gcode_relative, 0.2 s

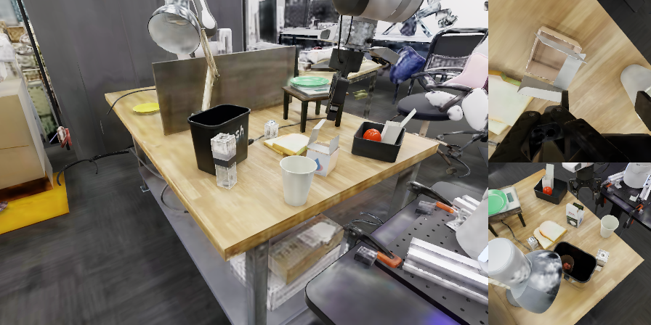R 415 -28 195, 4 18 -98, -66 75 11, 69. Camera -19 564 447, 71 -50 -49, -59 -81 -2

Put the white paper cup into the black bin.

G91 G1 X-6.6 Y48.7 Z7.0 A1.9 B-0.8 C0.2 S68.4
